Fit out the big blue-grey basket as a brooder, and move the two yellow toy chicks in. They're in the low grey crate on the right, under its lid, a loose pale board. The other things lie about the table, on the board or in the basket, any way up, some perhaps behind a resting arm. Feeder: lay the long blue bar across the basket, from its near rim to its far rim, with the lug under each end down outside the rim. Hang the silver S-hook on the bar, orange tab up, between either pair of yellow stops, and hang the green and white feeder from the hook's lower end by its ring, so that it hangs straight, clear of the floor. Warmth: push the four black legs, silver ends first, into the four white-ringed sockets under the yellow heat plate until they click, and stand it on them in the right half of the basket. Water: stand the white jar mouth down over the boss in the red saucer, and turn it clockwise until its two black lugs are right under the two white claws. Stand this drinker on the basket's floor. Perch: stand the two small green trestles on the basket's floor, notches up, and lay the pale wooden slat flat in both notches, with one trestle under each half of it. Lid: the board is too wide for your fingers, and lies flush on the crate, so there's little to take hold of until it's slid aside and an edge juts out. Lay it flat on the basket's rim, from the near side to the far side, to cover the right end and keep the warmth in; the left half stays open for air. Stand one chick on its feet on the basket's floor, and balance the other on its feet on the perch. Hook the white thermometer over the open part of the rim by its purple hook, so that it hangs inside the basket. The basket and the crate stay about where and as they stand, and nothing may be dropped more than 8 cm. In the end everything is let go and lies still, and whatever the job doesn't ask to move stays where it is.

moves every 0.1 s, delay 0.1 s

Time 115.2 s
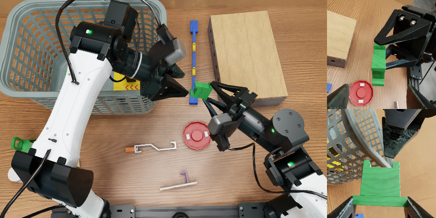C570 R518653317426506567526411536047 L505644317583554487509463407055

L505505499502501500500
L510510498503502500500
L517515495502502501500
L522517494
L519514494499500502500
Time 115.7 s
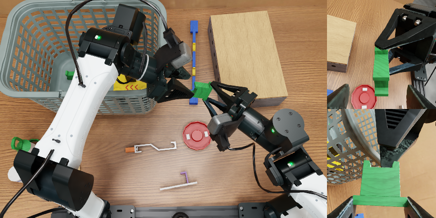C570 R518653317426506567526411536047 L509648317584552487506468406055

L514512495498499502500
L506507498499498502500
L501504499499498503500
L499501500500498503500
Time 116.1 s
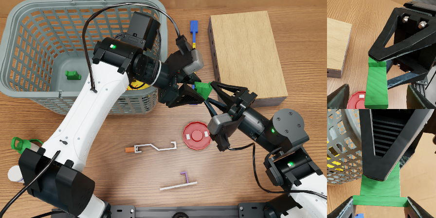C570 R518653317426506567526411536047 L514651316584552486505466406055

L498501501501498502500
L498500501
hold
hold
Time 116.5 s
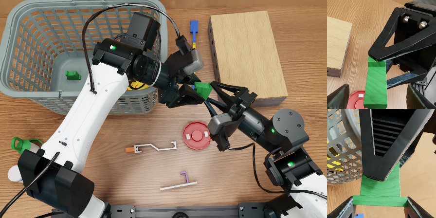C570 R518653317426506567526411536047 L514651315584552486506466406055

hold
hold
L500500500500500501460
L501500500500501500460
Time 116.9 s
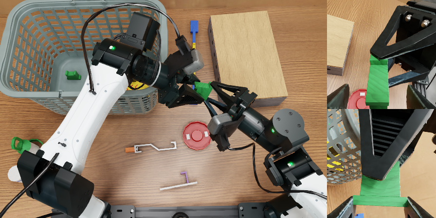C570 R518653317426506567526411536047 L514652316584553487507467406045

L501499499500501500465
L500499500500501500483
L501499500502501500484
L501499500503502499485
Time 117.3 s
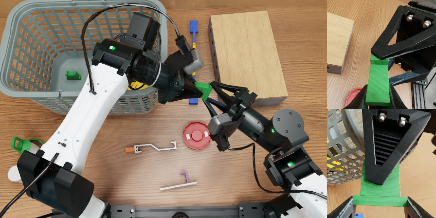C570 R518653317426506568526410536047 L514652316583554487509465407016

L501499500502502499485
hold
L501499500502502499490
hold
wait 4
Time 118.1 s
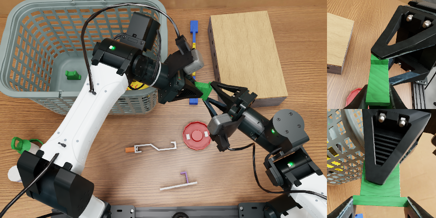C570 R518652317426506567526410536047 L514651316583554487508465407016

R500500501499500500530
R500500501499500500530
R500500501499500500525
L500500501496497501490
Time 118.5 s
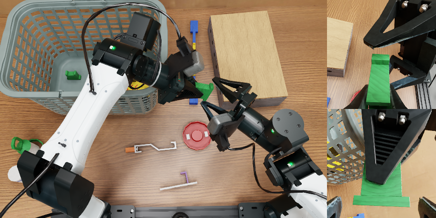C570 R518653317426506567526411537075 L514651315583554487504471404016

R500498501 L500501502494496501490
R500498500 L500501502494496501490
R500498500 L500501501494496501490
R505498497 L500501501495497501490
